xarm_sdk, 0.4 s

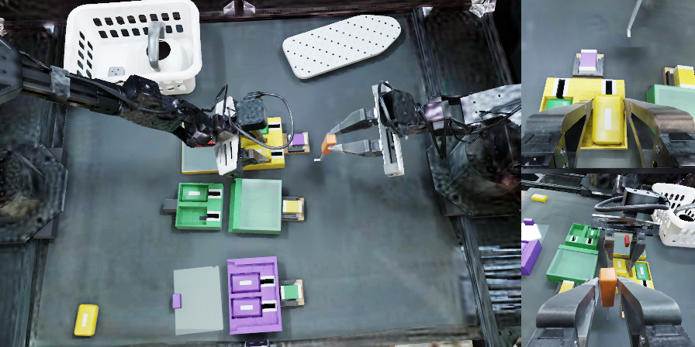R 15 -150 173, 5 90 -43, 99 1 13, 16. L 58 -30 49, -1 -70 -71, -100 -2 4, 33. Camera -279 -7 831, 34 -2 -94, -6 -100 0
right.set_servo_cartesian([14.7, -150.3, 173.4, 163.2, -63.6, 105.8])
right.set_gripper_position(222)
left.set_servo_cartesian([58.3, -30.3, 48.6, 177.1, -44.6, -87.0])
left.set_gripper_position(453)

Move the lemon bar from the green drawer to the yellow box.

right.set_servo_cartesian([99.9, -97.5, 179.6, 168.1, -72.4, 99.7])
right.set_gripper_position(3)
left.set_servo_cartesian([58.0, -20.1, 43.1, 176.4, -43.6, -86.1])
left.set_gripper_position(658)
